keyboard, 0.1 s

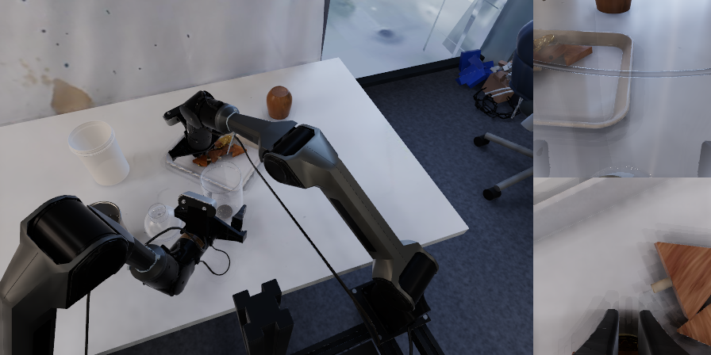R -178 700 597, -17 95 27, 80 -2 60, 10. L -94 665 411, 36 33 87, 92 0 -39, 82. Camera 718, 0 81 59, 100 0 0

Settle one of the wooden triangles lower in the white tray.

R> d2 s3 x1 L> x10
